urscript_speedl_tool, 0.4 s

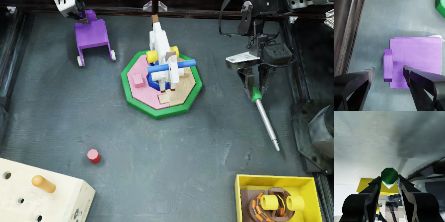R 263 635 364, 18 73 -66, 96 0 26, 26. L -207 606 590, 34 94 9, 25 0 -97, 38. Camera 699, 4 90 44, 100 -5 0

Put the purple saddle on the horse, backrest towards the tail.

speedl(in_tool([-0.007, 0.000, -0.006, 0.00, 0.00, 0.00]), a=5) # right
rq_move(255) # right
speedl(in_tool([0.001, 0.000, 0.006, 0.00, 0.00, 0.00]), a=5) # left
rq_move(94) # left
